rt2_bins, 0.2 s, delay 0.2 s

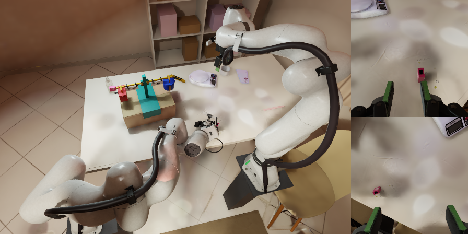R 521 -395 336, 0 0 -100, 57 -82 0, 85. L 261 -256 147, 66 -54 -52, -63 -78 1, 38. Camera -306 84 1084, 57 -13 -81, -23 -97 0

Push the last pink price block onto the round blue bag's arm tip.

0 128 128 128 128 128 128 1 129 125 111 128 125 130 143
